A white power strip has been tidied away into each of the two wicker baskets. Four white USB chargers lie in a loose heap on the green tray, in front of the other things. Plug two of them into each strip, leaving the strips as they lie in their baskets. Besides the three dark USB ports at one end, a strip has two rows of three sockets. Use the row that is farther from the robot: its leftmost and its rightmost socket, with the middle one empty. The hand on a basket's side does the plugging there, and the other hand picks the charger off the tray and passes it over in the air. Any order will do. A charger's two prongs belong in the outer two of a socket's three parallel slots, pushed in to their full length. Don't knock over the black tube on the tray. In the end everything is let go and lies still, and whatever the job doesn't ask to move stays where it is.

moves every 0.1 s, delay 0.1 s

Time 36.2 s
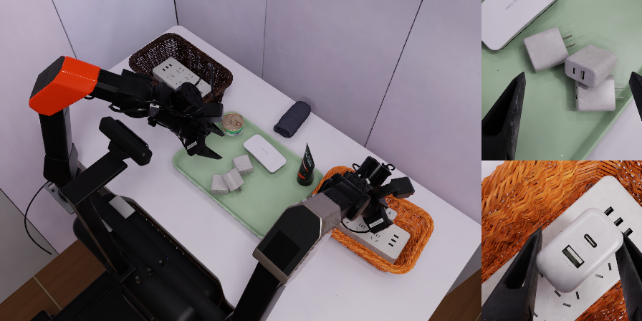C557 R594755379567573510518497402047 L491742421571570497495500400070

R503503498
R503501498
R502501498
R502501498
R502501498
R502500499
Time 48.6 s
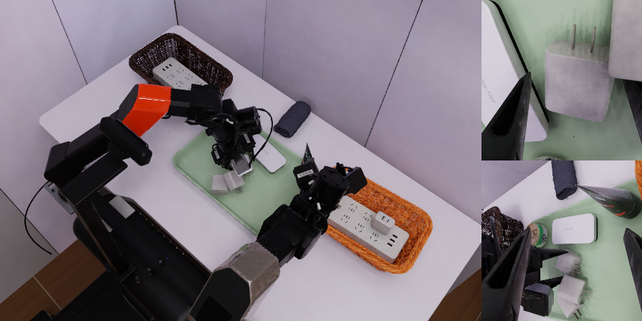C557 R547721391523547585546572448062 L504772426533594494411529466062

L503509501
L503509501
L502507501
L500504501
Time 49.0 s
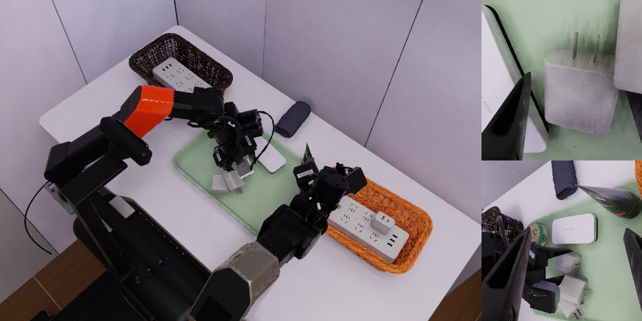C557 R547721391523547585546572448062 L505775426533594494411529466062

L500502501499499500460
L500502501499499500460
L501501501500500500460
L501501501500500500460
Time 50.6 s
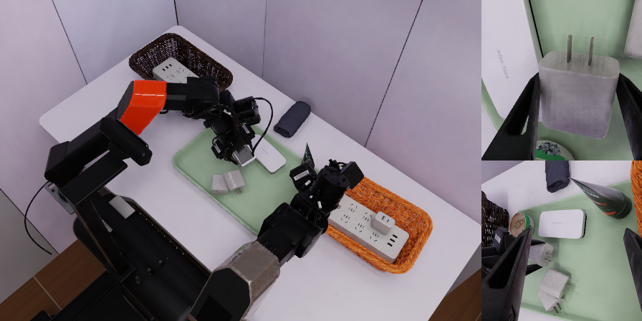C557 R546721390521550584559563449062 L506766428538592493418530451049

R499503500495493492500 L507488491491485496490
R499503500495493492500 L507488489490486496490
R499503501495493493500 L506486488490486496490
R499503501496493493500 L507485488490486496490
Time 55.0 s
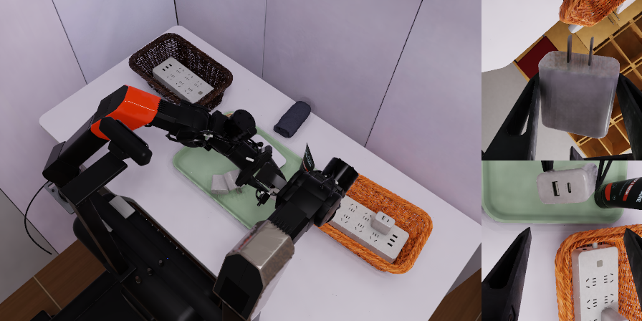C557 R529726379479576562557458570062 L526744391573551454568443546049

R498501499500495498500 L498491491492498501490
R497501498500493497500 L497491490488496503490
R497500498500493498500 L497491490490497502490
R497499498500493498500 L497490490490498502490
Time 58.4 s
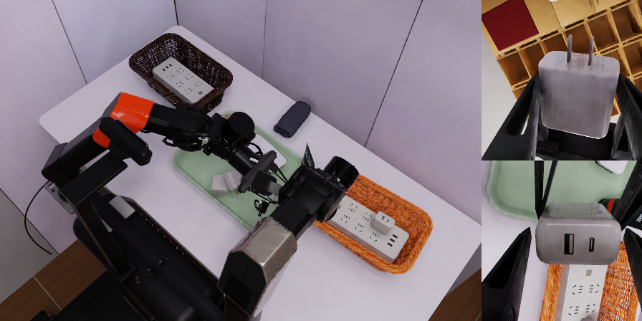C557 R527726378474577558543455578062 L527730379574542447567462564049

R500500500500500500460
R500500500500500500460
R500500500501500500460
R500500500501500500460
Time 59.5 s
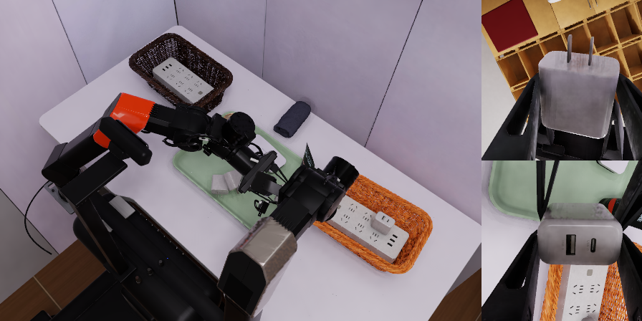C557 R527726378474577558543455579048 L527730379574543448567462564049

L500500500499500500518
L500501501500500499514
L500502501
hold
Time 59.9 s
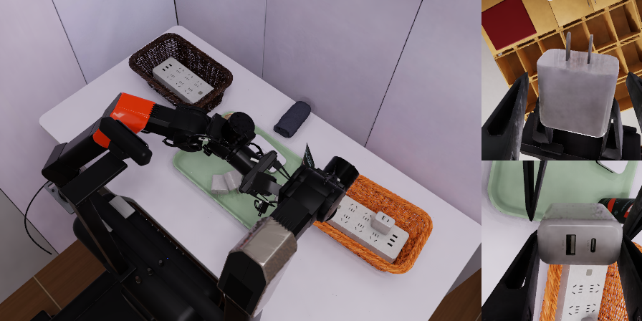C557 R527726378475577558543455578048 L528730379574542448566462564065

hold
hold
R503501501499503501490 L492496506
R506502503498506502490 L484491512
R509503504496509503490 L477486517505502497500
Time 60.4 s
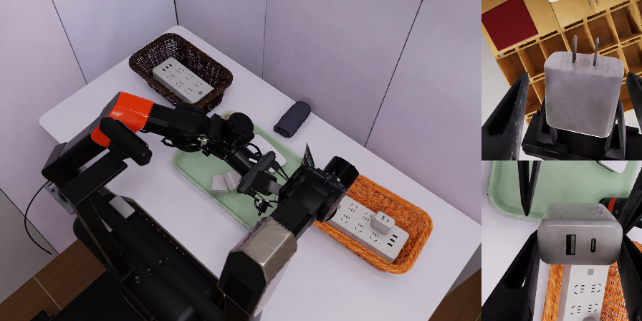C557 R528727378475578558547457577048 L525730379573543447568463564065

R511504505496510504490 L476484523510502494500
R512504506496511504490 L482490520514503493500
R514505506495513504490 L488496514516504492500
R515505507495513504490 L492501512516504493500
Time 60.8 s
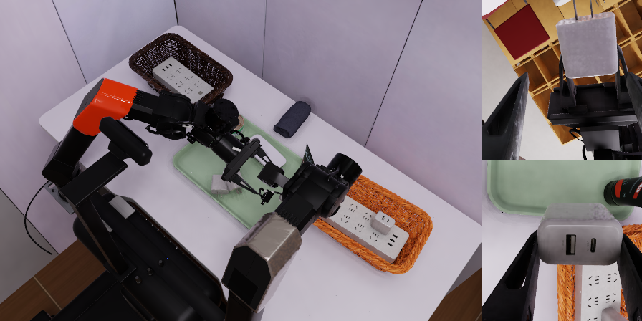C557 R532728380480580556561466571048 L517725386575544451566444551065

R514505507495513504490 L492505512516505494500
R514506507495513504490 L493504512516505494500
R514506507496513504490 L492504512517504494500
R515506506496513504490 L492502512517505494500
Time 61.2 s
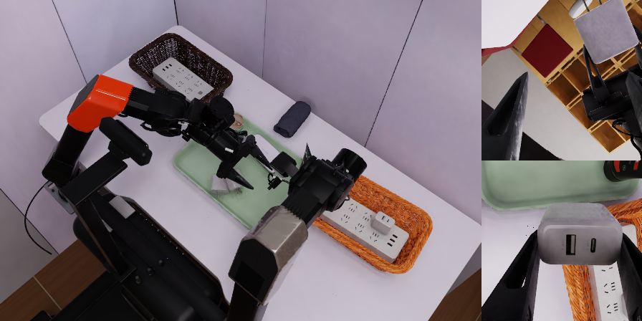C557 R536730382485583554574474562048 L515728389575548455564430532065

R515505506496513504490 L491503511516506494500
R515505506496514504490 L491504512516505495500
R515506505496514503490 L491504512517505495500
R514507504496514503490 L491503512517506495500
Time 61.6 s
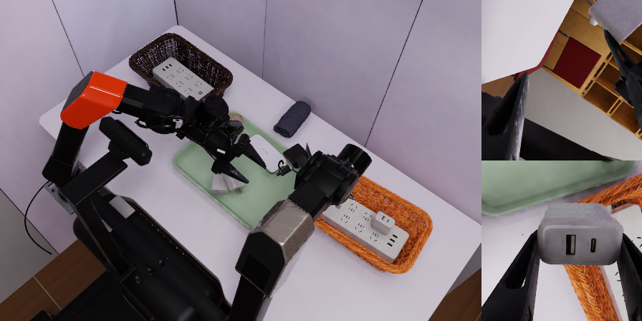C557 R542733384491586551587482545048 L511730393576553461558419504065

R514506505497514503490 L491504512516506495500
R515506506497514503490 L491504512516506496500
R515506505497514503490 L490504512517506496500
R515507505497514503490 L490504512517506496500
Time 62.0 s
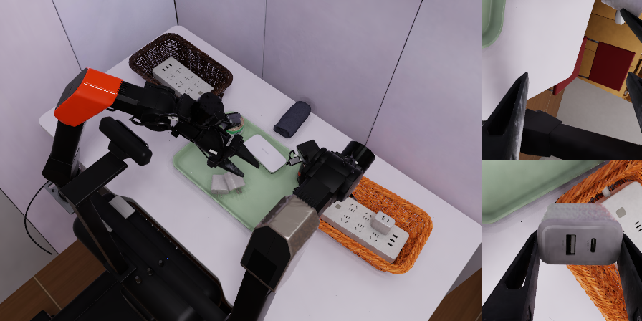C557 R547735386497588547595489527048 L508731397576556467551417477065

R516506505497514503490 L489505512516506496500
R516506505497514503490 L489505512516507497500
R515507504497514503490 L490504512517507497500
R514508503497514503490 L490503512517507497500
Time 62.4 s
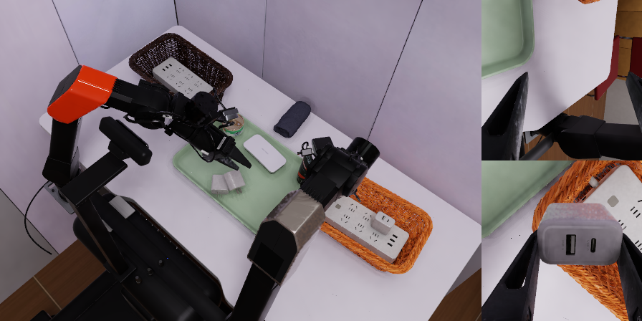C557 R552737388502590545599493511048 L504733400576559471544422455065

R515508503497515503490 L489505511516507497500
R515507503498515502490 L488505512516507498500
R515507503498514502490 L489505512516508498500
R515507503498514502490 L489504512516508498500
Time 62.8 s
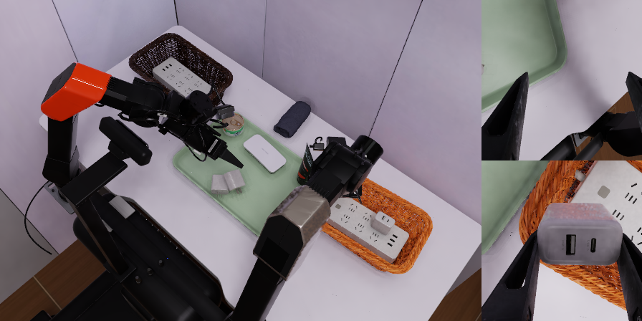C557 R557740389507591540599497490048 L500735404575562476533434432065

R515507503498515502490 L488505512517508498500
R514508502498515502490 L488505511517508499500
R514508502498514502490 L488505511516508499500
R515507503499514502490 L488505511516508499500
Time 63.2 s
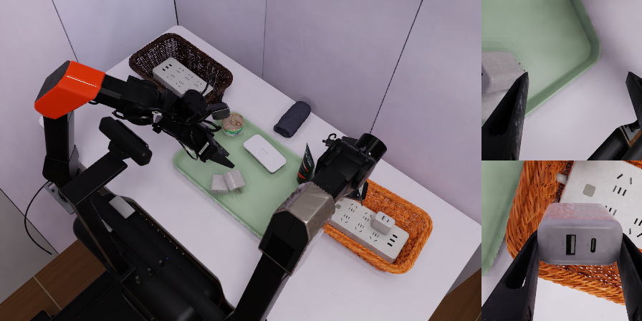C557 R562743390512593535594500467048 L496738408574565483519455413065

R515508502499515502490 L487505512516508499500
R515510501499515501490 L487504511516509499500
R515510502499514501490 L487504511516509500500
R515513501499513501490 L487505511515509500500
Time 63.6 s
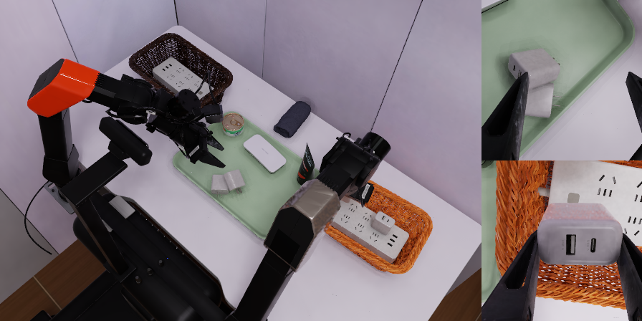C557 R567746391517594531587501450047 L491739411573567487507474404065

R515516500499510501490 L488505510513508500500
R511512500499507500490 L492503508509504500500
R507512498499504501490 L495501506506502500500
R505511499 L496501505505503500500
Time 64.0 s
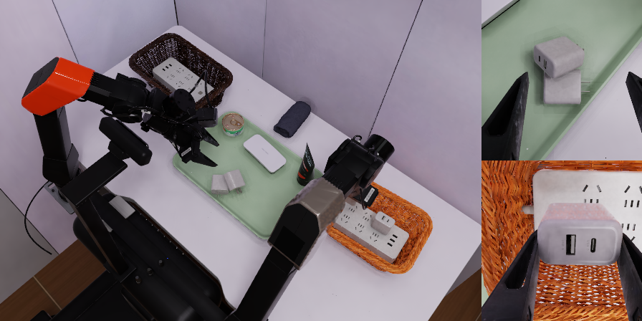C557 R572751392520594528580501440047 L488741414572569491496491400065

R505510497 L496502504504502500500
R504508498 L496502504504502501500
R504507498 L497502504504502501500
R505507498 L497501504503501500500
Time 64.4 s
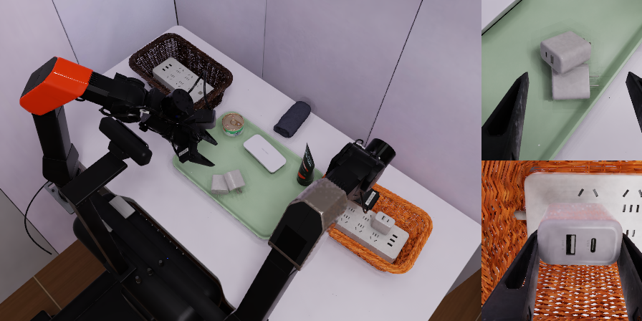C557 R573754391520594528580501440047 L486742415571570492492496400065

R505508498 L497501504504501500500
R503506498 L498500504503501500500
R501503499 L499500502
hold
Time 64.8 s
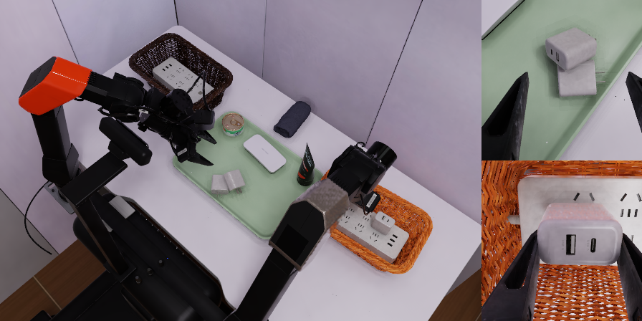C557 R574756391520594528580501440047 L486742416571570493491500400065

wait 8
R502503499499501499490
R503506498
R501506497499500499490
R501505498
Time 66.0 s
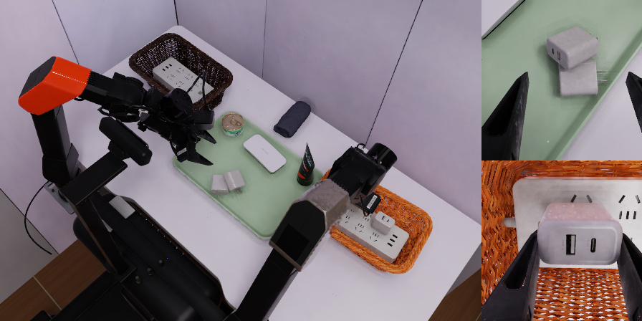C557 R574758391520594527579501439047 L486742416571570493491500400065

R501503498
R502502498
R502501498
R503501497
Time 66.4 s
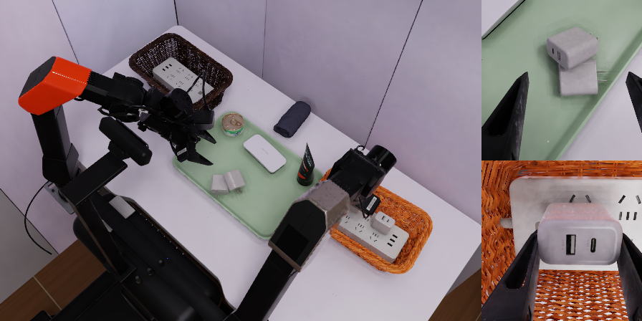C557 R575758390520594528579501439047 L486742416571570493491500400065

R503501497
R503501497
R502501498
R501502499
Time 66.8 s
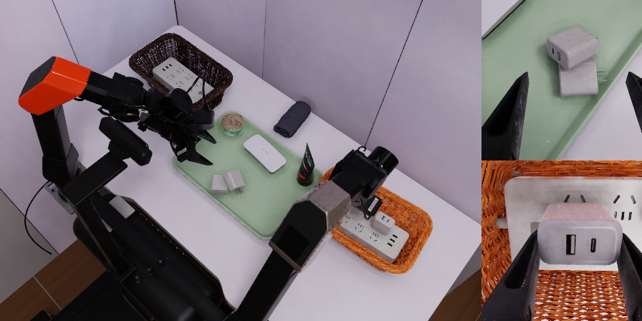C557 R575759390521594528579501439047 L486742416571570493491500400065

R500502499
R500502499
hold
hold
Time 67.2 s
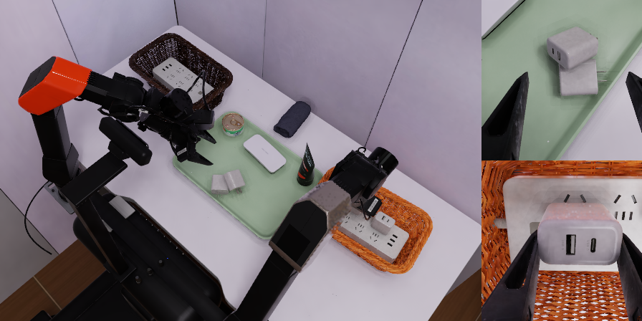C557 R575759390520594527579501439047 L486742416571570493491500400065

hold
R500503500
R500506500
R499505500
R499505500
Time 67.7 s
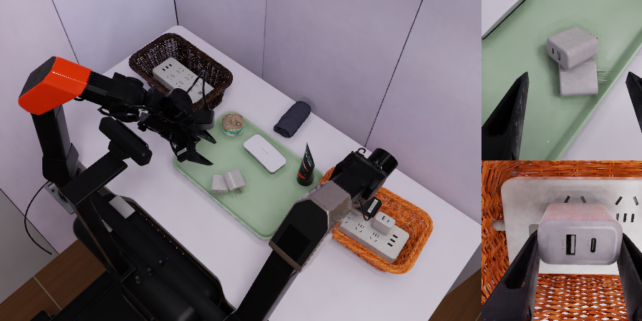C557 R576761390521594527579500439047 L486742416571570493491500400065

R499506501
R499506500
R499504500
hold
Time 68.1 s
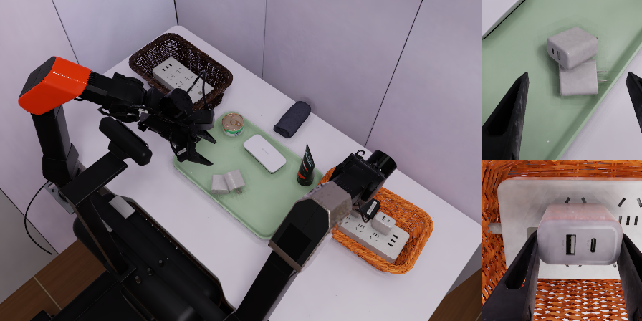C557 R576762390521594527579500439047 L486742416571570493491500400065

hold
hold
hold
R499500500500500500517 L503502499500502502500
R500499500500500500517 L506503499500505503500
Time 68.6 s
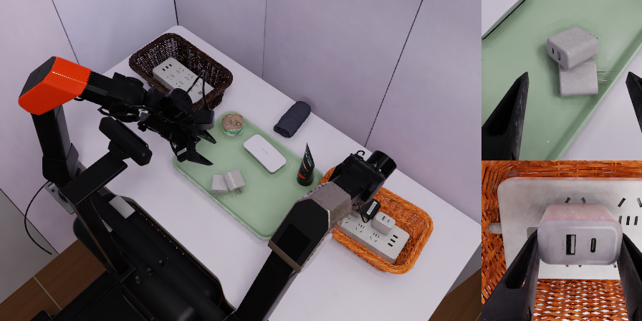C557 R576762390521594527579500439049 L485742416570571493490500400065

R500499500500500501513 L511504499499507504500
L512507499499508506500
R498487499 L513509499499509507500
R497474498 L514510499498509507500
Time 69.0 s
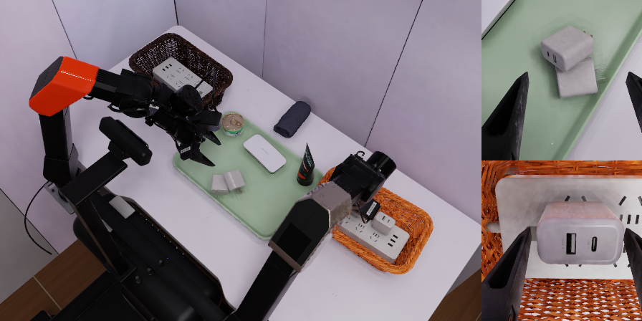C557 R575763389520594526579500439062 L488743415565575485480499402065

R493467495502495498500 L514511499497509507500
R488466492503490496500 L514512500497510507500
R481472488504486496500 L513512501496510507500
R478477486504483495500 L512512501496510507500
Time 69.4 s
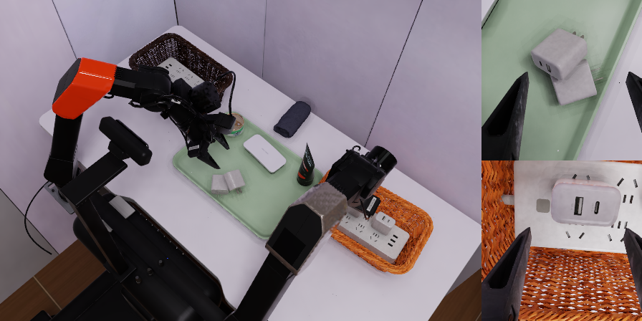C557 R571752387519593531587498450062 L493746414554580472464492407065

R476483484504483495508 L510513502495510506500
R476485484505483494508 L510513501494510506500
R474487483504483494500 L508513503493509506500
R473488482504483494500 L508513503492509505500
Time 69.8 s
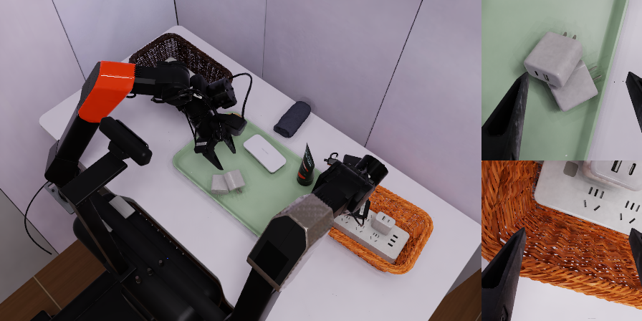C557 R561749381516591538597494475070 L495749414542580458450481415065

R473489483505483493500 L506515504492509504500
R473491482505483493500 L506516504491508503500
R473493482505483493500 L504520504490507503500
R473495482505484492500 L504522505490507503500
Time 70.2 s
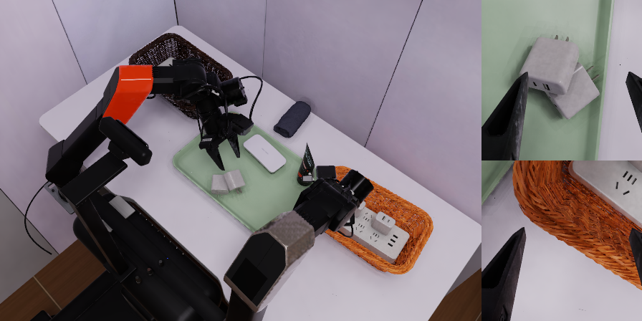C557 R551748374512588546599486500070 L497754415533575443440470426065

R483496488503491495500 L503516504494504503500
R485496489503492496500 L503516504495502502500
R484499490503490495500 L502514502494504500500
R483500489503491496500 L501512503494503500500
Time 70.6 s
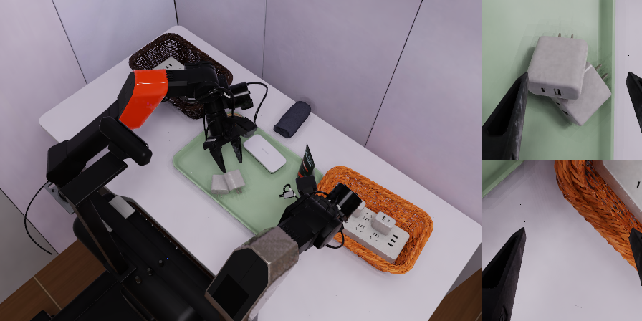C557 R544748370511586550597479515070 L497759416528570434436463433065

R488497493503494497500 L502510503496501501500
R492498494502495497500 L501510502496501501500
R492499495502495497500 L501508501496502500500
R492499495502496498500 L501508502497501500500
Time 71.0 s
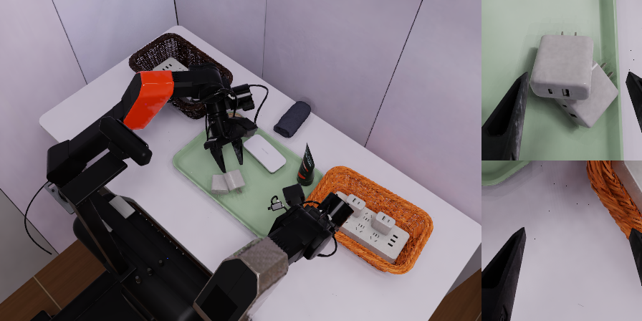C557 R540749367510584553594475522070 L497762417526567431435459436065

R493499496502496497500 L501508502497501500500
R494499496502496497500 L501506501497501500500
R493499496502496498500 L501507501497501500500
R494498496502497498500 L501506501497501500500
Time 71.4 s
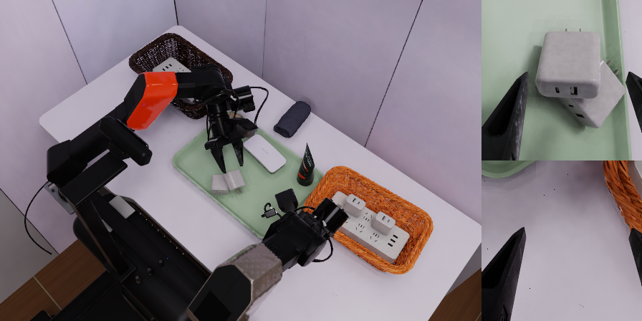C557 R538749366509583555592472527070 L497764418526564428434457439065

R497498498 L501504501
R498497499 L501502501
R499498500
R499498500
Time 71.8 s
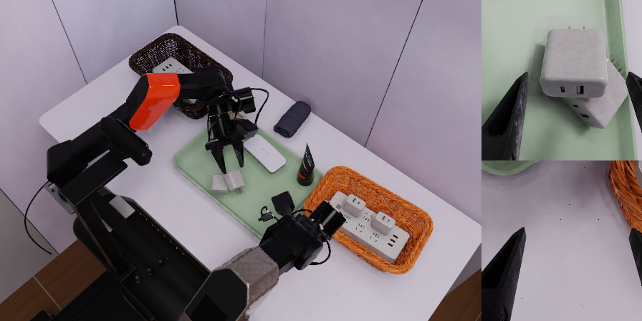C557 R537749365509583555591471528070 L498765418525563426434456440065

R499498500
R500498500
hold
hold
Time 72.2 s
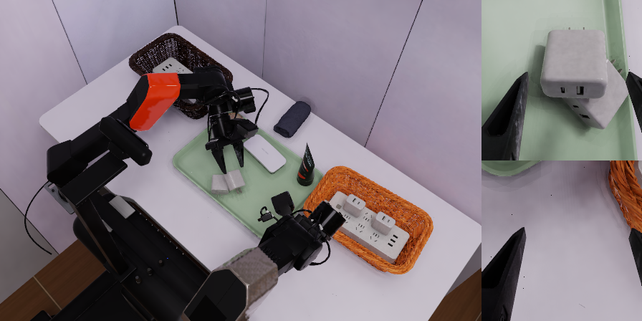C557 R537749365509582556591471528070 L498765418525563426434456440065

hold
L501506494500500502500
L503510489501500503500
L503512487501500504500
L502511486501501503500
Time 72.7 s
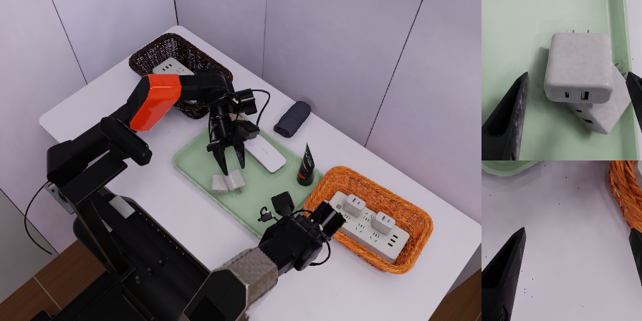C557 R537749365509582556591470528070 L499767417525563427435455439065

L501509490500501503500
L501507492
L502507493501500503500
L502506492
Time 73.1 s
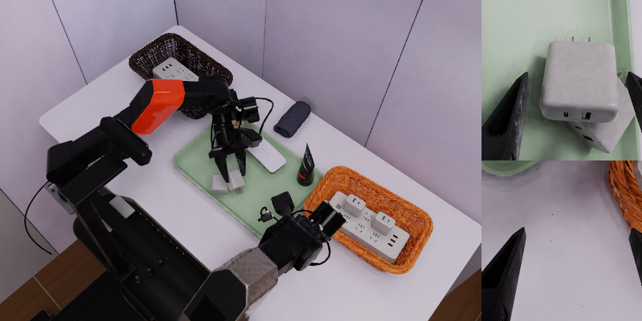C557 R537749365509582556591470528070 L499770413522565427437452439065

L501506491
L501505493500500502500
L499503495
L500501497
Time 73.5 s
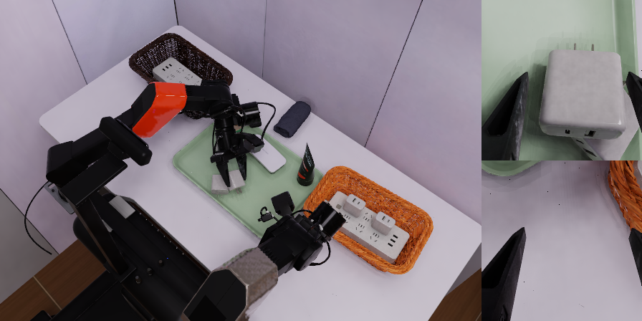C557 R537749365509582556591470528070 L500772411521565427437451439065

L500501498501500500460
L500501498501500500460
L500501498501500500460
L500500498500500500460
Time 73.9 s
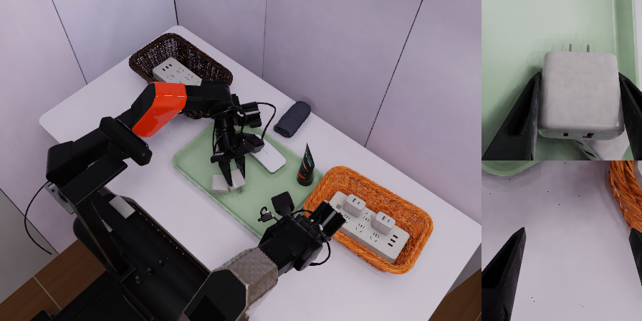C557 R537749365509582556591470528070 L500772411521565427437452439049

L500500498500501500460
L500500498500501500460
hold
hold
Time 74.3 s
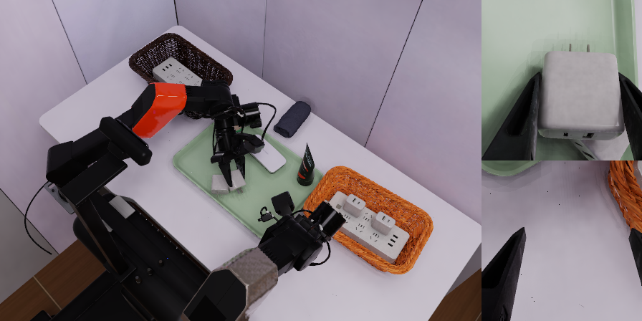C557 R537749365509582556591470528070 L500772411521565427437452439049

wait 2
L502500497500500498490
L504499495500501496490
L506499492499502494490
L507499490499502492490
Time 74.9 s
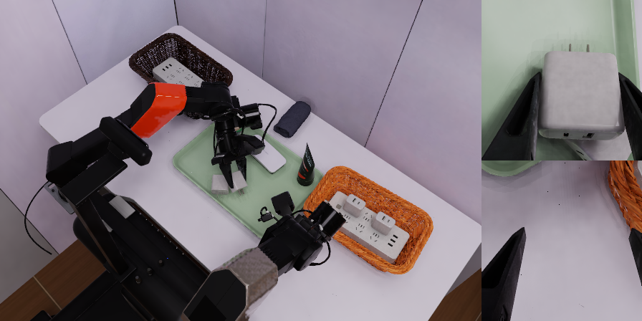C557 R537749365509582556591470528070 L501772410522564427435454440048

L508499489499502491460
L508499488499502491460
L510499486498502490460
L511499484498503488490
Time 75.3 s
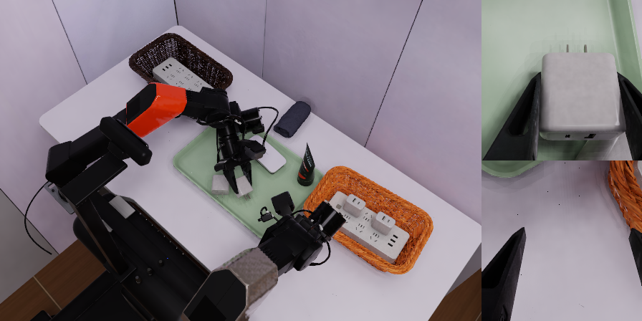C557 R537749365509582556591470528070 L506773405529559425426464443048

L511499483498503487490
L511500483498503488490
L511500483498503488490
L512500482498503487490
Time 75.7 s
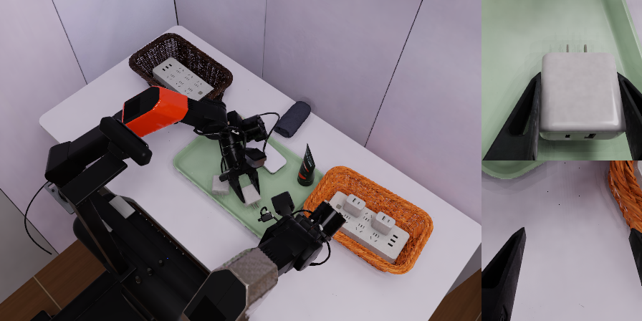C557 R537749365509582556591470528070 L511773398536551422418477447048

L512502482498503487490
L512502482498504487490
L512501484498504487490
L511501486498503488490
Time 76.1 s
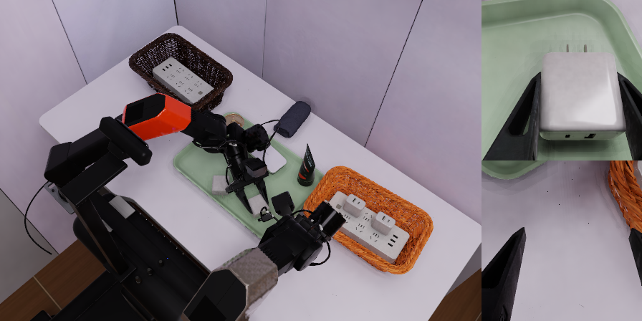C557 R537749365509582556591470528070 L516774391541543419413490451048

L508502489498502491490
L506501491498502493490
L504501495499501496490
hold
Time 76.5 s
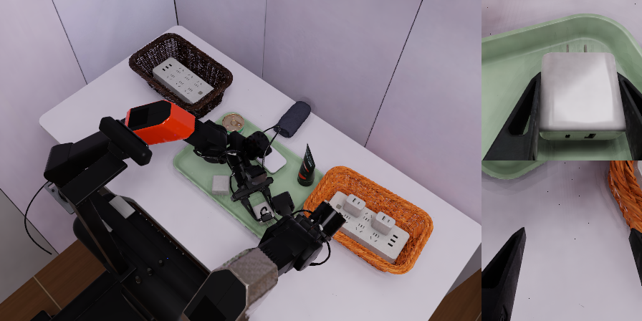C557 R537749365509582556591470528070 L519774387543536417411500454048

L500500501500500500518
L500500501500500500518
L500499502500499500514
hold
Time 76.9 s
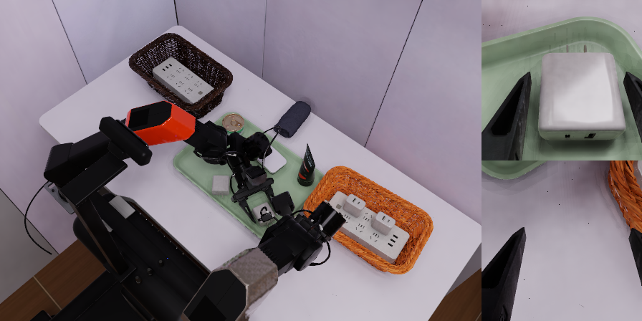C557 R537749365509582556591470528070 L519774386543536417411500454063

hold
hold
hold
hold
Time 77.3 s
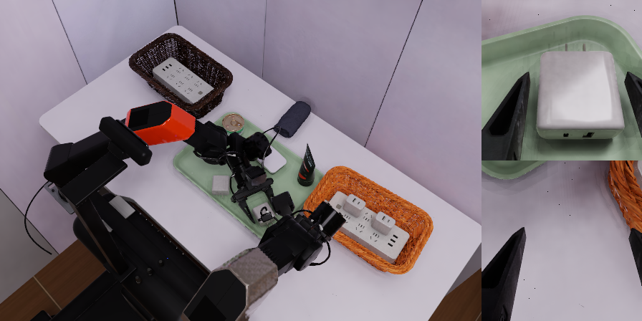C557 R537749365509582556591470528070 L519775386543536417411500454064

hold
R498503505502499503492 L497491508
R496506509504497505492 L493481516
R495511512504497507500 L496470522496497497500
R493514513505497509500 L501464524493494495500
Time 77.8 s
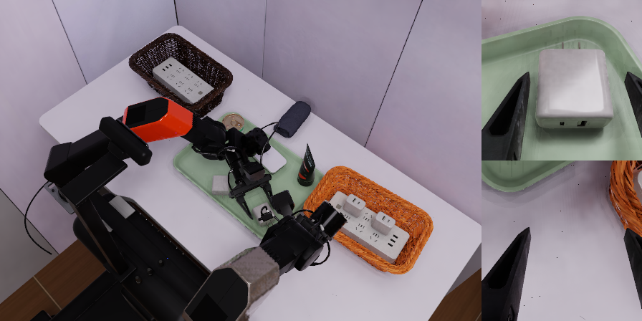C557 R535750368503579561592473530063 L517769391544534417412499453064

R495512510503497507500 L501474517495495496500
R494513510504497508500 L501474513494496495500
R491513514507495510500 L502470512491495494500
R490517513507495512500 L499468514491494494500
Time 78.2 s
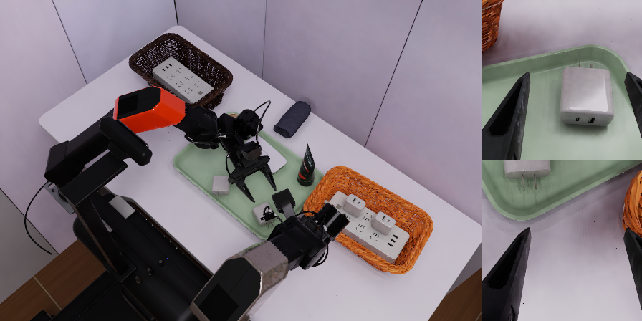C557 R533753373493574567592480532063 L519759396551524417415499447064

R490517513507495512500 L496466515491495493500
R489520511506496512500 L491465514491497493500
R489522510506496512500 L488466513491497493500
R493516505503497508500 L492479508495498495500
